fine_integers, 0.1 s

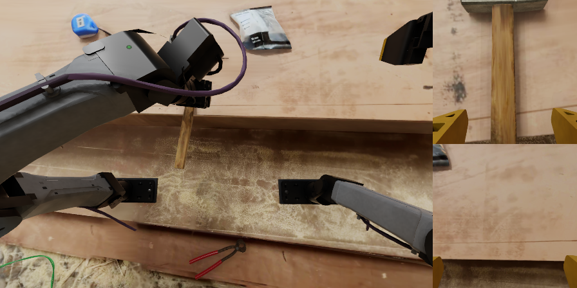R 278 -358 348, 47 -1 -88, 0 -100 1, 93. L 271 73 204, 41 -3 -91, -12 -99 -2, 61. Camera 59 -3 616, 17 1 -98, 1 -100 -1
27792,-35773,34847,30376,55,7558,9300,27121,7297,20391,30549,-1856,6629,6122

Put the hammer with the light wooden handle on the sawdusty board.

27790,-35771,34851,30376,55,7559,9300,27832,7378,17473,30592,-1821,6579,5992
